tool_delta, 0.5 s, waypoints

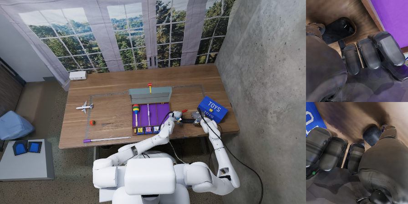R 347 1339 603, 13 99 -1, -3 -1 -100, 50, tips -50 -138 243, -46 -198 243, -15 -141 140, 8 -146 132, 23 -149 128. L 240 1340 604, 24 97 0, 0 0 100, 36, tips -63 138 232, -64 184 233, -27 144 136, -6 144 133, 13 147 129. Camera 1353, 0 86 51, 100 0 0

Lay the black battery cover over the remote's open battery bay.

R527499510501505500460t510481494i508525493 L499499500500500501464t500500500i500500500r500500500
